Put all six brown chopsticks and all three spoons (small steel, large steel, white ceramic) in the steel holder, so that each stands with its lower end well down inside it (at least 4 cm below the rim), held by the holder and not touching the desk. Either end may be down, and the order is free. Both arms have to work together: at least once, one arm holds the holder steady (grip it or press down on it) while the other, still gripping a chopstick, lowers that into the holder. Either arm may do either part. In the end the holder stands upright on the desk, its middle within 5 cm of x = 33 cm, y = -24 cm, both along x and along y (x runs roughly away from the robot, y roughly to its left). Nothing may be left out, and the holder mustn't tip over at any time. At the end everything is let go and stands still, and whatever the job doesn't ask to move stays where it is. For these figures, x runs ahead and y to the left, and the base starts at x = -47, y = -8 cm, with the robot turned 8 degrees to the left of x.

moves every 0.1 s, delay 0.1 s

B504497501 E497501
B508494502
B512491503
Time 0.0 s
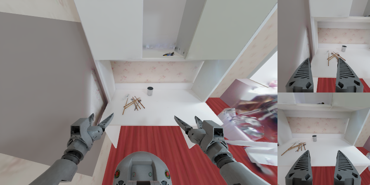C538 R570613322504537593600498497119e546560162 L440608326499533594600498502119e437559162 E500539

B515488503
B516486503
B517486503
B517486503
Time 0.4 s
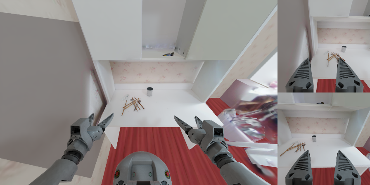C539 R571611328502537593600498498119e550558168 L441606331498533594600498503119e440557166 E500539

B517486503
B517485503
B517485503
B517485503
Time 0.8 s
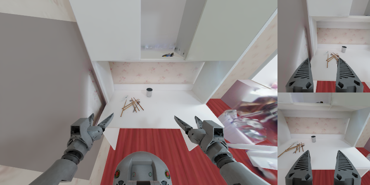C539 R573613324504537593600498497119e549560164 L442608329499533594600498502119e440559164 E500539

B518485504
B518486504
B518486504
B517486503
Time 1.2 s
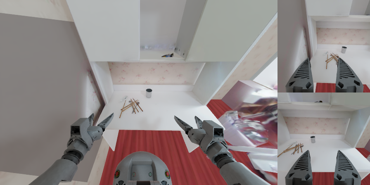C539 R574611327502537593600498498119e552558166 L443606329498533594600498503119e443557164 E500539

B517485503
B517485503
B517485503
B517485504
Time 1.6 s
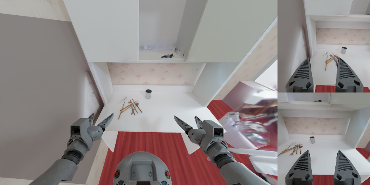C539 R572611324503537593600498498119e550558164 L441606327498533594600498503119e440557162 E500539

B517485504
B517486504
B517486503
B518486503
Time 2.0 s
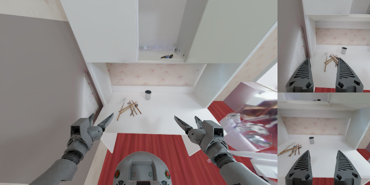C539 R571613322504537593600498497119e547560162 L440608326499533594600498502119e437559162 E500539

B518485503
B518485504
B517485504
B517485504
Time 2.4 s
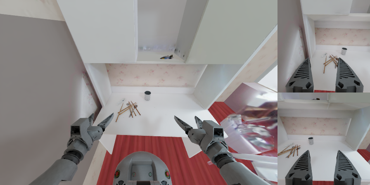C539 R576611322503537593600498497119e552558162 L445606326499533594600498502119e443557161 E500539

B517485503
B517486503
B517486503
B517486504
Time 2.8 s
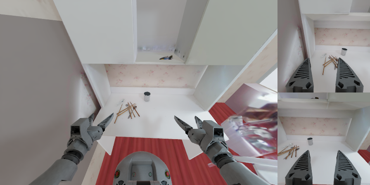C539 R571610326503537593600498497119e548558166 L441606330499533594600498502119e438556165 E500539

B517485504
B517485504
B517485503
B518485503
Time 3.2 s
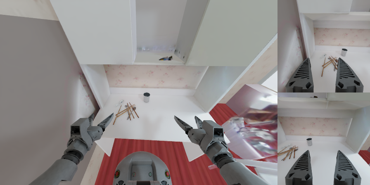C539 R571612324503537593600498497119e548559164 L441607328498533594600498502119e439558163 E500539

B518485503
B518485504
B517485504
B517486504
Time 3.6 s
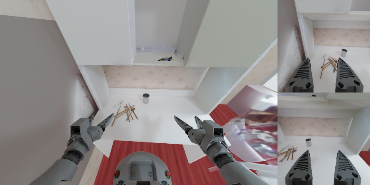C539 R573612324503537593600498497119e550559164 L443607328498533594600498502119e441558163 E500539

B517486503
B517486503
B517485503
B517485504
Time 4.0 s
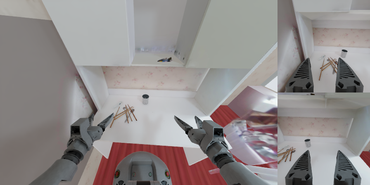C540 R574613323503537593600498498119e552560163 L444608326498533594600498503119e442559161 E500539

B517485504
B517485504
B517485503
B517486503
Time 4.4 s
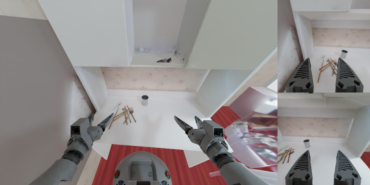C539 R576613325503537593600498497119e553560165 L446608329499533594600498502119e443559164 E500539

B517486503
B517486504
B517485504
B517485504
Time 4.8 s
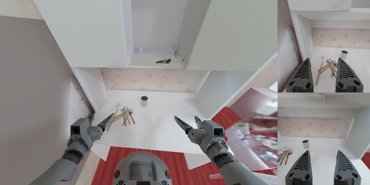C539 R575611325503537593600498498119e553558164 L445606328498533594600498503119e444557163 E500539

B517485503
B517485503
B517485503
B517485504
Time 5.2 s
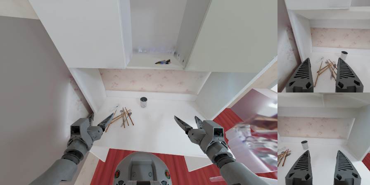C539 R577610325502537593600498499119e556558165 L447606327497533594600498504119e447556163 E500539

B518485504
B518486504
B514489502
B509492501
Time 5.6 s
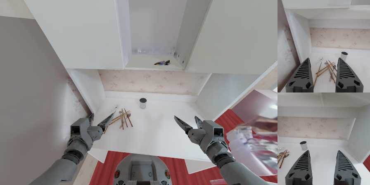C539 R575612326503537593600498497119e552559166 L445607330499533594600498502119e442558165 E500539

B506494501
B503496501
hold
hold
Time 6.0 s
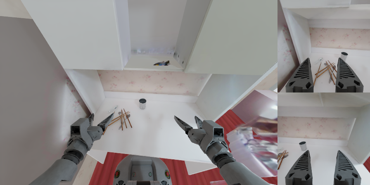C539 R578611328502537593600498498119e557559168 L448606330498533594600498503119e447557165 E500539

hold
R496503505500498500500 L500502501499502501500
R492507510500496500500 L499504502497503501500
R486512517500493500500 L500507503495506502500
R482514522500492500500 L500508505494508503500
R480515526500491500500 L501509506493509503500
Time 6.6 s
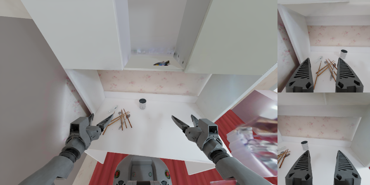C538 R571613329497538593600498504119e555564168 L443607329503538592600501497119e439558166 E500539

R479515527500490501500 L501510507493509503500
R480514527500490501500 L501510507492510504500
R480514527501490500500 L501510508492510504500e463521527
R480514526501491500500 L502509508493510503500e461518530
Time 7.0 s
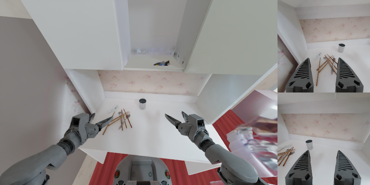C538 R563619339485538591598499517119e562578178 L442612331511549586598506484119e428566173 E500539

R480515526500491500500 L502510507492511504500
R479515526500490500500 L500512507492511504500
R479515527500490500500 L499511508492510504500
R479515526500490501500 L498511507492510504500
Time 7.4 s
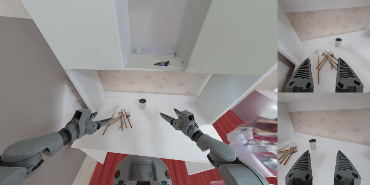C538 R555626349473538589595498530119e569589189 L442617333521559578595508469119e413572186 E500539

R479514526500490501500 L498511507492510505500
R479514527500490500500 L498511507492510505500
R479513527501490500500 L498511507492510504500e461482539
R480513527501491500500 L496511507492510504500e463476538
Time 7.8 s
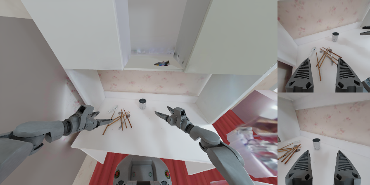C538 R547633359461538584590499543119e575597203 L442622335527569567589509455119e399571201 E500539

R480513527501491500500 L494512506492510506500
R480512527501490500500 L496511505492510505500
R481512527501490500500 L498512505491510505500
R483511526501491500500 L496512506491510505500e477467541
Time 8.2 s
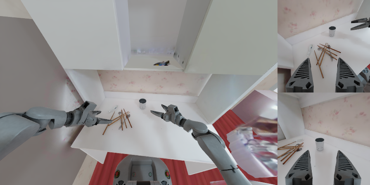C538 R539639369450538578584499555119e579601217 L440627337531578554581508442119e387562216 E500539

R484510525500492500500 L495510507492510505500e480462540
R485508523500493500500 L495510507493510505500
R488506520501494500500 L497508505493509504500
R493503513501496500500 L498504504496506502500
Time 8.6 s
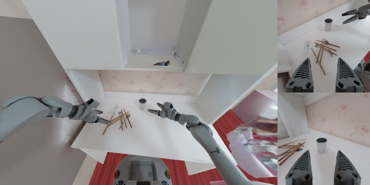C538 R532644377442538572577500563119e581604231 L439633339532586540572505431119e380550231 E500539

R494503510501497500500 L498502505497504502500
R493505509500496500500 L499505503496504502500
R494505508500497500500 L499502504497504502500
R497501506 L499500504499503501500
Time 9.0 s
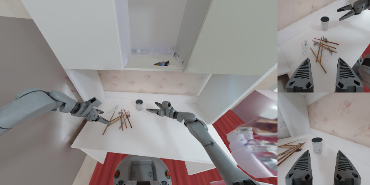C538 R529646381438538569574500567119e581604238 L438635340532589533568504426119e379544239 E500539

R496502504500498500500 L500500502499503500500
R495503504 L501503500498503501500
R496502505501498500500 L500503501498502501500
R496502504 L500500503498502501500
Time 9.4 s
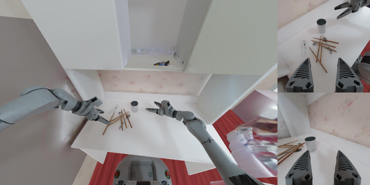C538 R528647383437537568573500568119e580604241 L438636340532590530565503424119e379540243 E500539

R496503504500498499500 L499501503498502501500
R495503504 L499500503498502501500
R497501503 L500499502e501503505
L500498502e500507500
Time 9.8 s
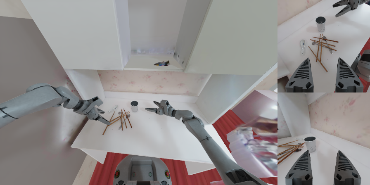C538 R527648385435537567572499570119e580604243 L437637340531591526563501422119e379537247 E500539

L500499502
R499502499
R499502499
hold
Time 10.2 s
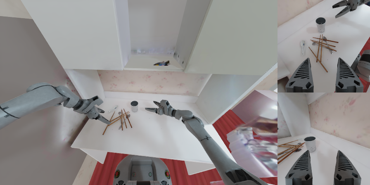C538 R527648385436538567572499570119e580604244 L437636341531591526563501422119e379539247 E500539

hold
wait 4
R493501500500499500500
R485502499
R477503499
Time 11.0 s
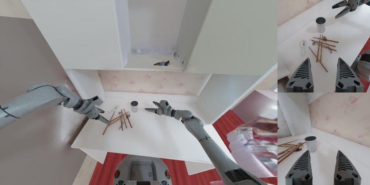C538 R525649384435538566571499571119e579604244 L437637341531591526563501422119e379539247 E500539

R472504500500499500500
R468504500
R469504501
R468505499500500501500
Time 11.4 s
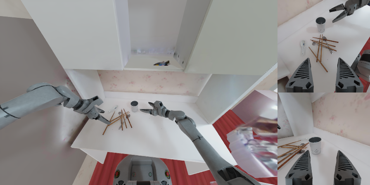C538 R512651383434538564569499572119e575605245 L437637341531591526563501422119e379539247 E500539

R469506499
R469506502501499500500
R469505504
R474505510
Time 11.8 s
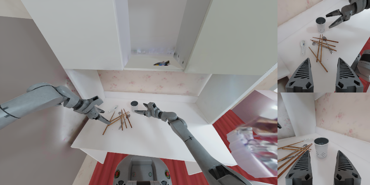C538 R499654382432538563568499573119e568605246 L437637341531591526563501422119e379539247 E500539

R477506514
R481506517
R485505517
R492502512
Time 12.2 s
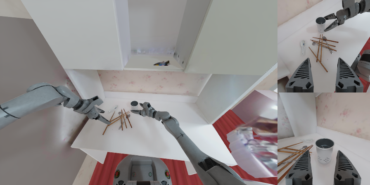C538 R490657387432538563568499573119e563605251 L437637341531591526563501422119e379539247 E500539

R494502510
R494503509
R494502509
R497500506
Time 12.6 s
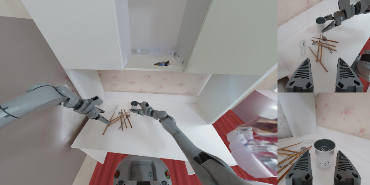C538 R486659390432538563568499573119e560604255 L437637341531591526563501422119e379539247 E500539

R498500505
R497501506
R496502506
R497501505
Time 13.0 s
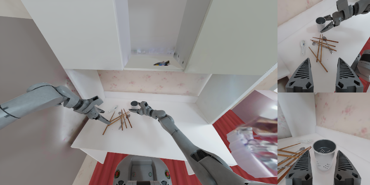C538 R485660392432538563568499573119e558603257 L437637341531591526563501422119e379539247 E500539

R498501505
R498501505
R499500504500500500495
R500499503500500500495
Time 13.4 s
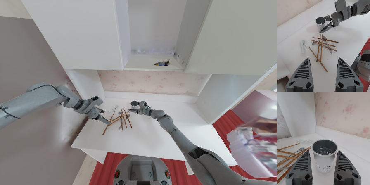C538 R483660393432538563568499573118e557603259 L437637341531591526563501422119e379539247 E500539

R501499502500500500490
R500500500500500500490
R500500500500501500490
R501500500500501500490
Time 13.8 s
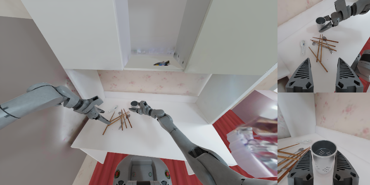C538 R483660394432537563568499573104e557602260 L437637341531591526563501422119e379539247 E500539

R501501500500500500490
R501501500500500500490
R501501500500500500495
R501501500500500500495
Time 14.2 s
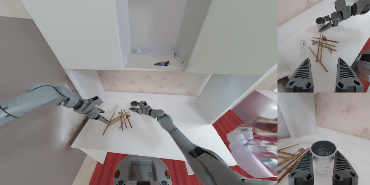C538 R483660394432537564568499573101e557602259 L437637341531591526563501422119e379539247 E500539

R500500500500500500495
R500500500500500500505
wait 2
R505495499 L499502506
R509490497 L499504511501499499500
R519489494 L496503523502498499492
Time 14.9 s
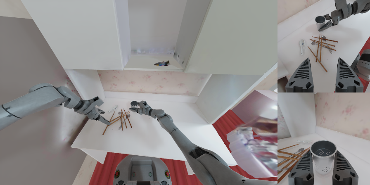C538 R484659393432537563568499573101e558603259 L437638341531591526563500422119e380539249 E500539

R527492490 L497506528502498499492
R532496488 L496502535503497498490e504518516
R532499487 L495500539504497498494e505522516
R533501488 L498504535503496498491
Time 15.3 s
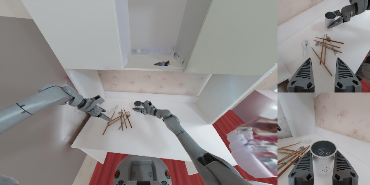C538 R495656390432537564568498573101e564604254 L435642351531591527565501424106e381543255 E500539

R533500488 L497504535503496498494
R533498488 L496504536503497498491
R532498487 L496505536503497498494
R532499487 L497504535503497498491
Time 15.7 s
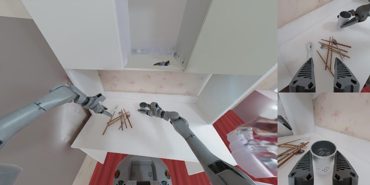C538 R508657385433538563568499573101e571605248 L434647362532590531568501427094e383550262 E500539

R532499488 L497505534502497498494
R532498488 L497505533502497498491
R531498488 L497504533503497498494
R531498488 L498505529502497499493
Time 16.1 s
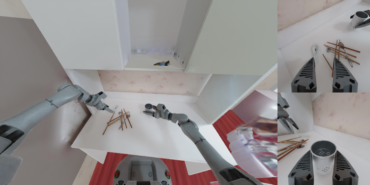C538 R521657381433538563568499573101e578604244 L432650375532588534571501430081e387554269 E500539

R529498489 L498505524502498499500
R519498492 L500501517
R515499494 L499502515501499499500
R515500494 L498504515
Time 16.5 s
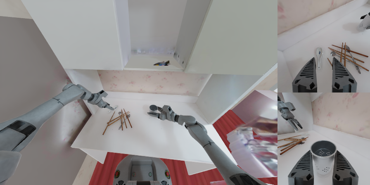C538 R531657377433538563568499573101e582603241 L432653382532588536573501432076e389556274 E500539

R514501495 L498502513501498499500
R510502496 L499501512501498499493
R507502498 L499502512501499499493
R506502499 L498501511
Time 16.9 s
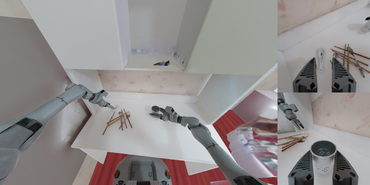C538 R536659375433538563568499573101e584603240 L431654387532587537574501433070e391557277 E500539

R504499500 L499500507
R503498500 L499500505
R503499500 L499501506501499500500
R503500500 L499502507
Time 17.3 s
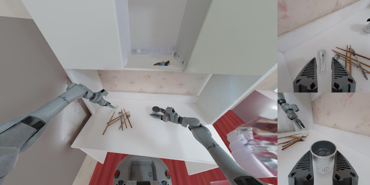C538 R537660374432538563568499573101e584603240 L431655389533587537575501433068e393557279 E500539

R502500500 L499502506
R503500500 L498501506
R504501500 L498501506
R503501500 L499500504
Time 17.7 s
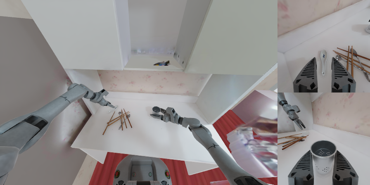C538 R537660374432537563568499573101e584603240 L431655391532587538575501434068e393558280 E500539

R503501500 L500499502
R502501501
R502501501
R502501500
R502501500
R502501500
hold
L503507503
L506514506
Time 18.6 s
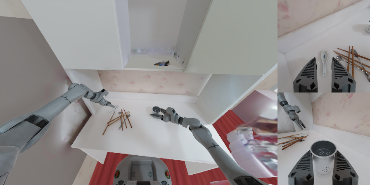C538 R538660374432537563568499573101e584603240 L431656392532587538575501434068e394558281 E500539

L510518508
L510517509
L507511507
L505509507
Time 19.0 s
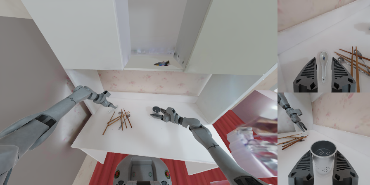C538 R538660374432537563568499573101e584603240 L434662394533587538575501434068e398561284 E500539

L504509507
L505509506
L503505504
L502504503
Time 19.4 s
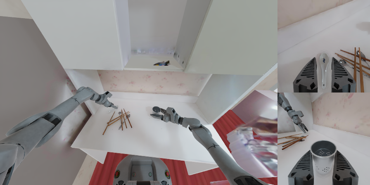C538 R538660374432537563568499573101e584603240 L436666396533586538575501434068e400562287 E500539

L501505503
L502505503
L502505504
L502505504
